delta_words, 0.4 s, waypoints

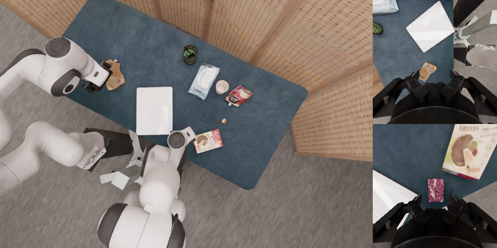R -41 1133 13, -1 100 -1, 54 0 -84, 78. L -377 873 283, -1 100 1, -53 0 -85, 85. Camera 1186, 0 99 10, 100 0 0

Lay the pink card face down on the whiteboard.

R right 4 down 43 ccw 1 open 1
